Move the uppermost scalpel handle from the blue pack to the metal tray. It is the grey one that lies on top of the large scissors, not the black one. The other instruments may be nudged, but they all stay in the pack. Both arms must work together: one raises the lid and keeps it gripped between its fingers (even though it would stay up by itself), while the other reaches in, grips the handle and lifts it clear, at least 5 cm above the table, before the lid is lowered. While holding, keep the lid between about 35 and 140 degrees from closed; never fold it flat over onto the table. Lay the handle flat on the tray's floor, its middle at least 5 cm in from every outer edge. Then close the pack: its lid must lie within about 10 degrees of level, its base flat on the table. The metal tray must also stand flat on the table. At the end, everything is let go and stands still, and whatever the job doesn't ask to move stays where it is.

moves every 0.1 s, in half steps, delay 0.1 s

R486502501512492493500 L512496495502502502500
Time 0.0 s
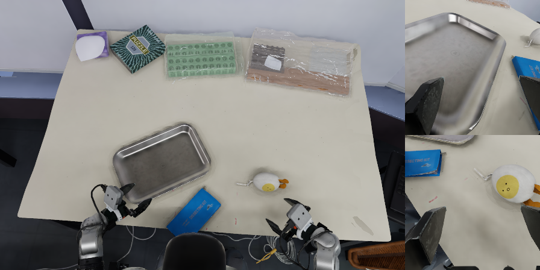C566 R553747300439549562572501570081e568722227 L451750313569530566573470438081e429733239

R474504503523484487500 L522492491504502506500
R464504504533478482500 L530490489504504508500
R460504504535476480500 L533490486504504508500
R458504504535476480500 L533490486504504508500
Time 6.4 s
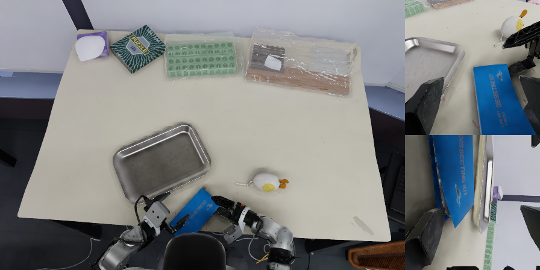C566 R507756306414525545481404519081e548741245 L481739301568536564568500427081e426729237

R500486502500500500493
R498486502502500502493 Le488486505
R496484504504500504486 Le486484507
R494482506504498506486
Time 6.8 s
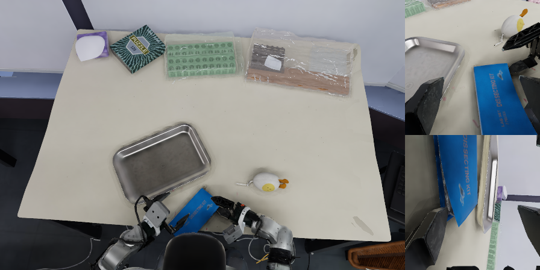C566 R507757306415530544478405522072e549741245 L481739301568537564568500427081e425728237

R492480508502498502486 L500498502500500500493
R490480510498498498486 L498500500500502502493
R490480510491500488486 L498500500500502502486
R489476513485500483486 L498498502500500500486
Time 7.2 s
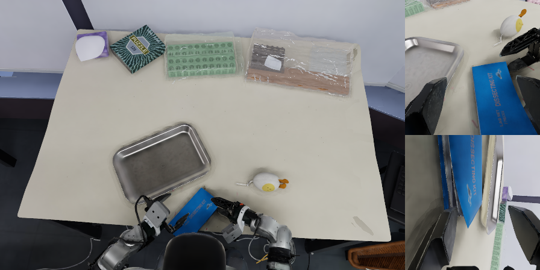C566 R506758306417536542473407526052e549741246 L481739301568537563568500427072e424727237

R488476511483500481486 L500496502502500500486
R488476509481500481486 L500498502502500500486e486482507
R485470513479500479486 L500498502502500500486e486480507
R479464517479498479486 L502502498498500498486
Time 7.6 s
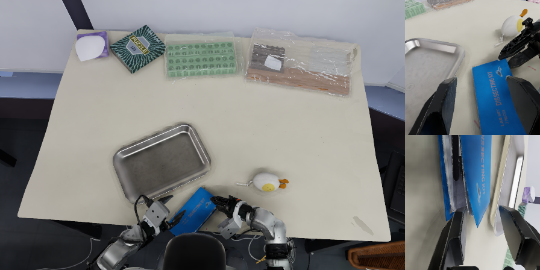C566 R506757308425555536459418539031e550740250 L481739302568536564568501427050e423726238

R477464517477498479486 L500500498498500498486
R477470515475500477486 L500502498498500502486
R475472515475500477488e503470570 L498502500500500502486
R475474515475500477491e505462574 L500500500500500502486
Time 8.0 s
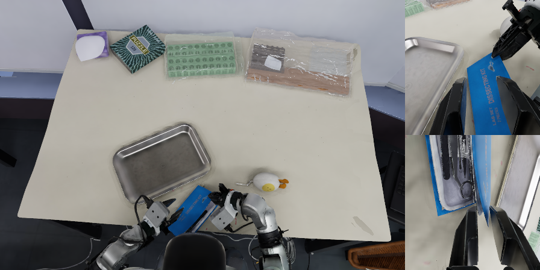C566 R503754310436573526445434551011e549738260 L481739301568537563568500427029e422724238

R477480515475500475494 L500500500502500500488e488482507
R473486515473502475495 L500500500500500500494e488480507
R479492515471502473500
R481496515471502473500
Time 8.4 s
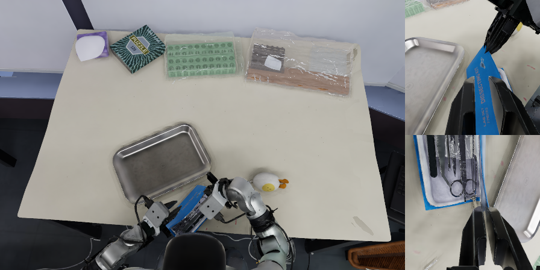C566 R499750314450585514435452559003e547730274 L481739301568537563568500426015e421722239

R483498513469502471500
R483500513469504471498
R485500515469504471498
R483500517469504471498 Le490484506
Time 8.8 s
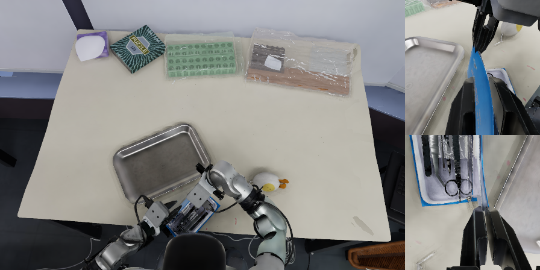C566 R496750316467594499428476565003e543717285 L481739301568537563568500427015e421722240

R483502517469504471498 L526516497501496512500e500504536
R485502517471504471498 L552532494499490522500
R492502510481504485498 L563550485495488530500
R500504506490504494498 L553572474485488533500
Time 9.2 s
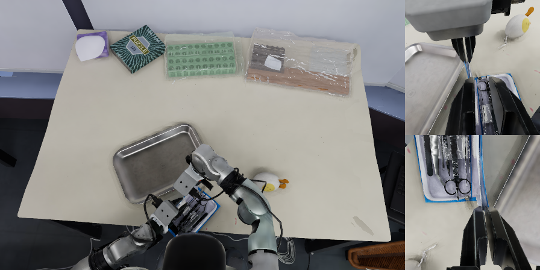C566 R492750319485597483426501568002e531705292 L486739304562538568571510430015e421722249

L533562466483492521500
L513560477489494525500
Re504486502 L502552496497492526500
Re504482502 L506546502499492524500
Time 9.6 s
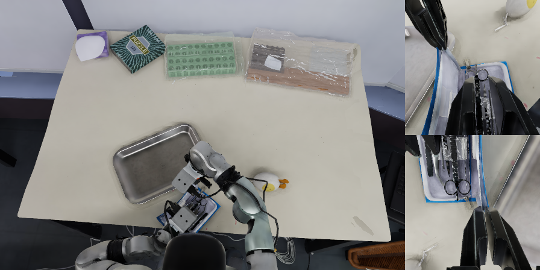C566 R492750320486597480426503568002e527702292 L493749300552550569573515433015e427728261

R504502502 L498542502499492522500
L494532504499494518500
L494526504501496514500
L496518504503496512500
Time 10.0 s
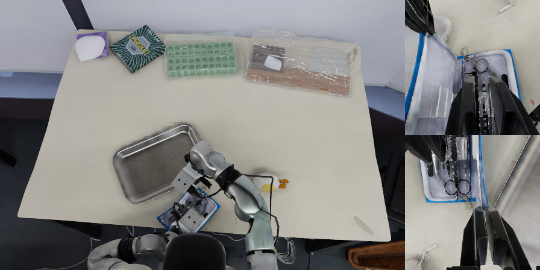C566 R492750319486597480426503568002e527700292 L493755300544557570574521436015e432733263

L498516504502496510500
L498514506502498510500
Re502486502 L498514506502498510500e509500512
Re502484502 L498510506502498508500
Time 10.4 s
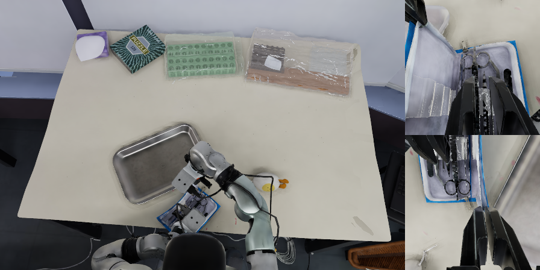C566 R492750319486597480426503568002e527700292 L493759301539560570573526437015e434734263

L502506502
hold
hold
hold
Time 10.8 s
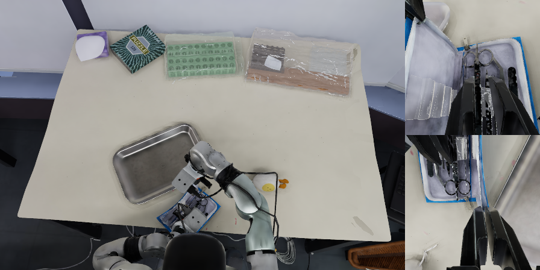C566 R492750319486597480426503568002e527698293 L493760301536560571573528438015e435734264

hold
hold
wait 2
L500506508502496500500
L499512514
